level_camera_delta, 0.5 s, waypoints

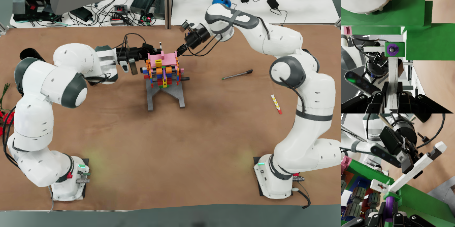R 1 926 705, -78 35 -52, -6 79 62, 15. L -63 933 754, 99 2 12, -2 100 -1, 14. Camera 1172, 0 92 39, 100 0 0

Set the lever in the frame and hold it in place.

R499500499500500500515 L500500500500500500487
